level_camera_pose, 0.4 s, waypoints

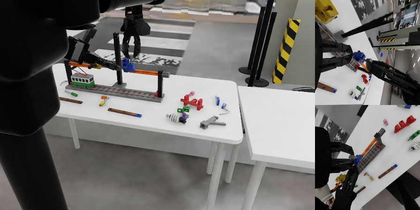R -126 337 1063, -10 96 25, -89 3 -45, 21. L -194 402 1065, 77 50 40, 46 -1 -89, 0. Camera 559, 0 50 86, 100 -1 0
R468584516490596525411503455021 L451601516577550540546499411000

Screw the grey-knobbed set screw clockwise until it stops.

R468585516496596527402501483015
